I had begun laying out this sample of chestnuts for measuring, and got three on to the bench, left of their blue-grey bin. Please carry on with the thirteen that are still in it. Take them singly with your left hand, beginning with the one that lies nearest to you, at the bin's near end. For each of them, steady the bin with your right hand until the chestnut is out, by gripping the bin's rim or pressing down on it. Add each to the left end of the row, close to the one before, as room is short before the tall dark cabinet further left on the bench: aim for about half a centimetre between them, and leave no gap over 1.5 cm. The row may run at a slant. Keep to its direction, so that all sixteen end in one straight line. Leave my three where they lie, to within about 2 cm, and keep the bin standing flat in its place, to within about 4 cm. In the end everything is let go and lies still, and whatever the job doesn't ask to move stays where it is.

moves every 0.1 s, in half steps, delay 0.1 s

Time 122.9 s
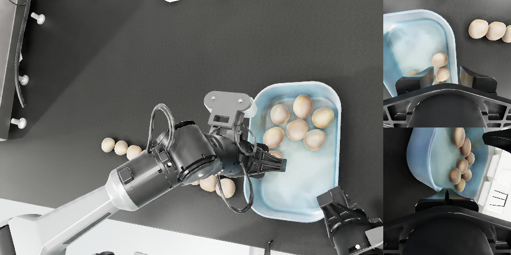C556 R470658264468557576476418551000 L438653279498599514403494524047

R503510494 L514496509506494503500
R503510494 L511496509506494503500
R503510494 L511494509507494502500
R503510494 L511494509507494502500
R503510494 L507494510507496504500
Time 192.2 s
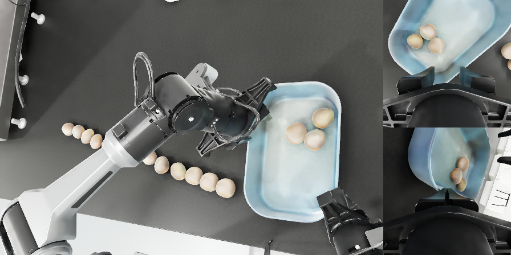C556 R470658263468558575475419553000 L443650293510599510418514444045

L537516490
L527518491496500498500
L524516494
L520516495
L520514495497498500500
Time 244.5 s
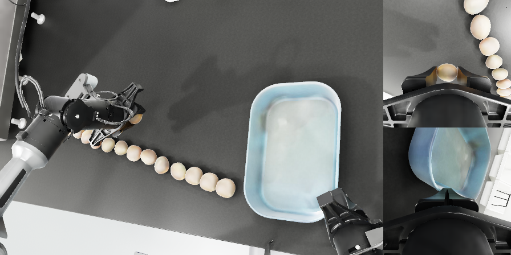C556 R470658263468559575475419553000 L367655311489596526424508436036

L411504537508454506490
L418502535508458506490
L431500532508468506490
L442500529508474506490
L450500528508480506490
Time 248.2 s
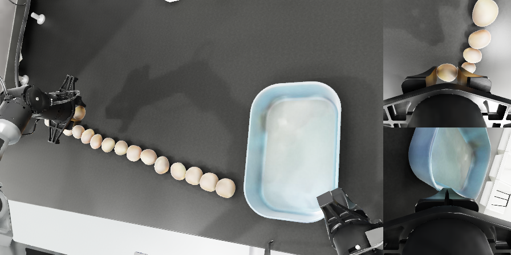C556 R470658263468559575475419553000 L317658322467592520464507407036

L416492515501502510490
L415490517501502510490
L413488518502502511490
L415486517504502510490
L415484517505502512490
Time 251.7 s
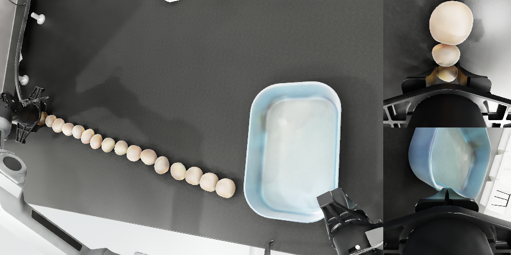C556 R470658263468559575475419553000 L263672331452586518464499407036

L498488504
L500492503
L500494503
L500496503
hold
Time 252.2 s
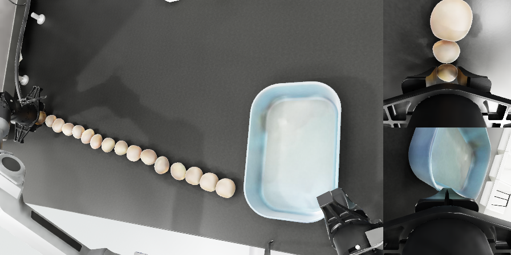C556 R470658263468559575475419553000 L263670331452586518464500407036

hold
R500492500503500506500 L499500501
R500484500507500510500 L499502501
R500466500511500515500 L499504501
R500448503515500519500 L499506501
R504424513520504525540 L499506501500500500514
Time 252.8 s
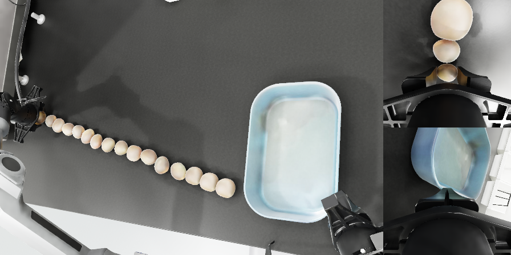C556 R471658262466558574478419554000 L263670331452586519464500407036

R506404524527508529540 L499506501500502500511
R525406545527518526540 L500486500501502501507
R543416558526528522539 L500466500504502504500
R557432567522534515525 L509444495505502506500
R560440570519536509510 L519430491505502506500
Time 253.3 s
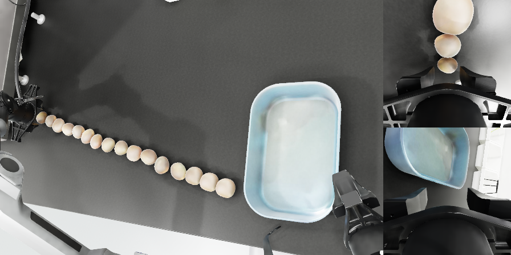C556 R477649265467549581493413549065 L263666331450584521464502407046

R562444576520538506500 L532442487504502504525
R564446577518538505500 L544454486501502501525
R558452571515534502500 L544474486499502501513
R540452558517524503500 L552486482
R525456545517516501500 L554494479496502498500
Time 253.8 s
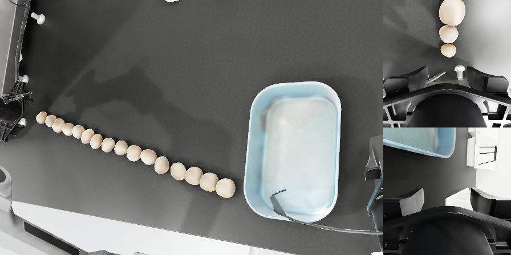C556 R489646275487547587506413548070 L269653329448582524464504407070

R516458535517512501500 L554498479
R510456531517508501500 L547502483
R510454531517508501500 L539506486
R509456530517508501500 L524512491494502497500
R503458527517506501500 L520516492494502497500
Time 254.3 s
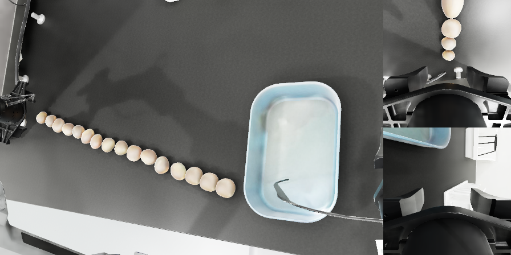C556 R492646278491547588509413548070 L278649325448582524464505407070

R503458524517504501500 L520518492493502498500
R502456523517504501500 L523520489493502498500
R502456523517504501500 L523520489493502498500
R502456523517504501500 L523518489493502498500
R502462520517504501500 L522518491494502497500
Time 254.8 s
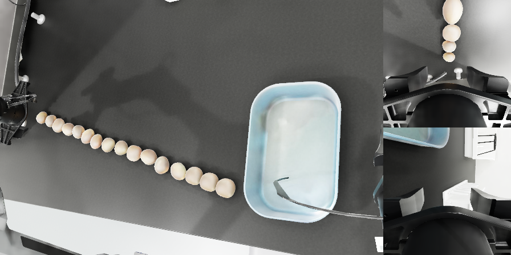C556 R492645279492546588509412547070 L281647324448582524464505407070

R504474513511502500500 L517520492493502498500
R501484507507500499500 L510522493493500498500
R497492503 L507524496493500498500
R499496501 L504526496493502498500
L504526496493502498500
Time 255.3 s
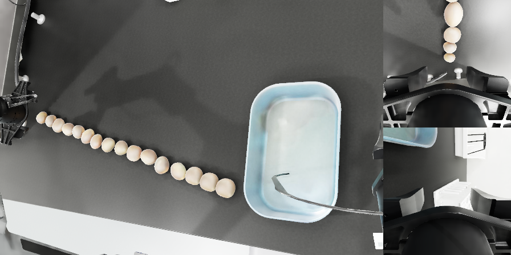C556 R493641281493541591510410542070 L283646324448582525464506407071

L503526494492502497500
L504522496493502498500
L503518497494502500500
L503518497
L501514499
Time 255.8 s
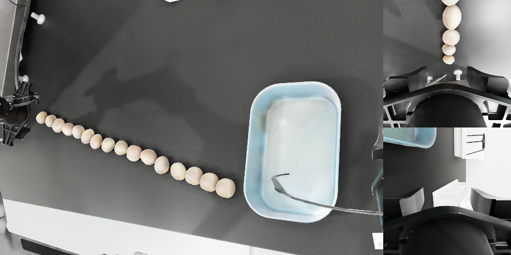C556 R493641281493541591509409541070 L284648323449583524463504407071

L500508500
hold
hold
hold
hold
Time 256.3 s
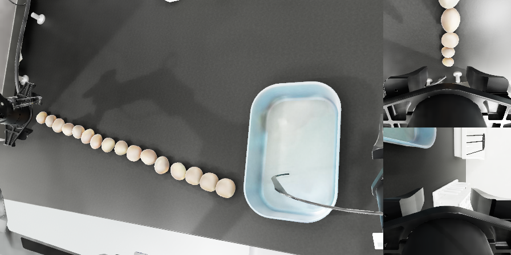C556 R493641281493541591509409541070 L284649323449583523463503407071

hold
hold
hold
hold
hold
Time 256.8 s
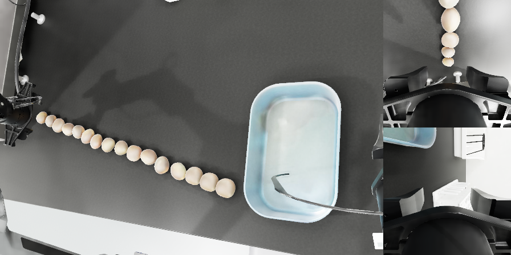C556 R493641281493541591509409541070 L284649323449583523463503407071

hold
hold
hold
hold
hold
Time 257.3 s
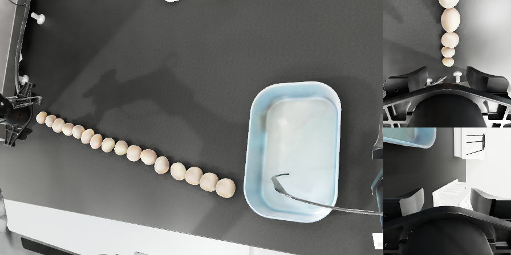C556 R493641281493541591509409541070 L284649323449583523463503407071

done
